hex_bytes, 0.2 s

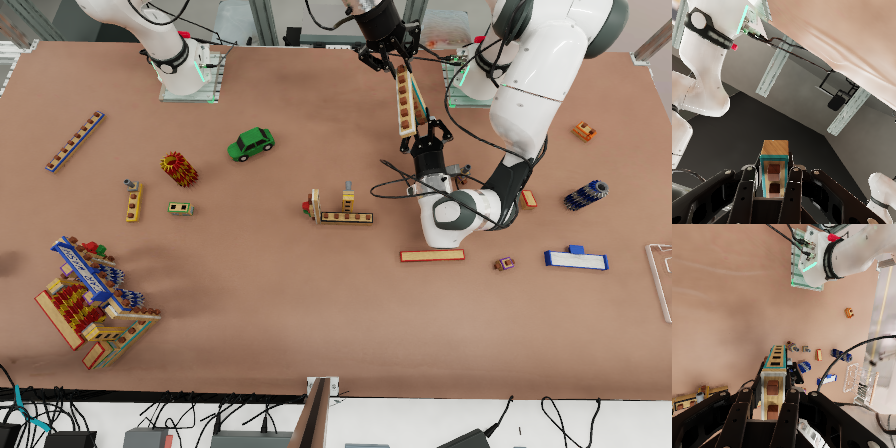R 150 564 558, 51 86 -10, 86 -51 3, 32. L 226 697 541, -12 -18 98, -87 50 -2, 32. Camera 935, 0 95 32, 100 0 0

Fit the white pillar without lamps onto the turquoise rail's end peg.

7FB801800800800800FEB800800800800800800FFF
